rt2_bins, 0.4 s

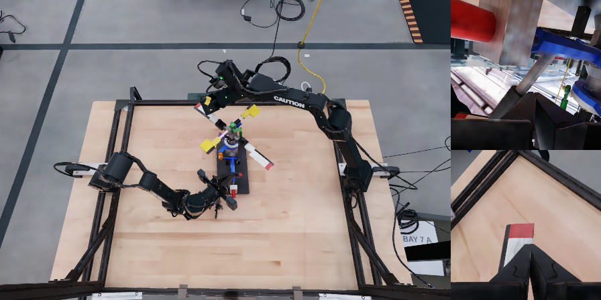R 252 86 176, 12 73 -67, 68 -55 -48, 0. L 8 -7 103, 69 -72 -7, 70 69 -18, 0. Camera -300 -2 1023, 40 2 -92, 1 -100 -2

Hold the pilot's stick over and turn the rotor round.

0 134 117 132 128 128 128 255 127 138 127 128 128 125 255
